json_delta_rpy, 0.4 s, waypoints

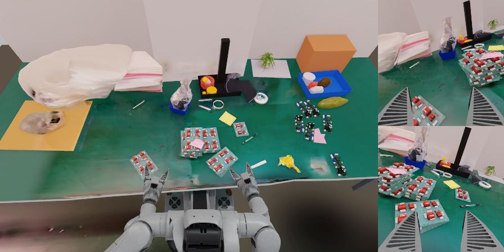R 382 -236 161, 89 13 -44, 26 -94 23, 94. L 362 251 197, 93 -1 -36, -12 -96 -26, 119. Camera -158 26 1384, 57 3 -82, 1 -100 -3

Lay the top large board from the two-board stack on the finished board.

{"right": {"position": {"x": 77.6, "y": 26.6, "z": -60.6}, "rotation": {"roll": 9.5, "pitch": 8.0, "yaw": 20.4}, "grip": 0.45}}
